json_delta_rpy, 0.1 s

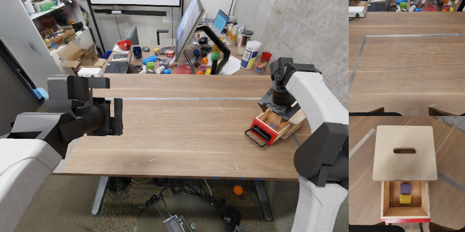R 482 -357 154, 29 -48 -83, -83 -56 3, 74. L 341 247 247, 78 0 -63, -1 -100 -1, 74. Camera 17 39 642, 69 1 -73, 1 -100 0

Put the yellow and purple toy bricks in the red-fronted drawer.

{"right": {"grip": 1.00}}
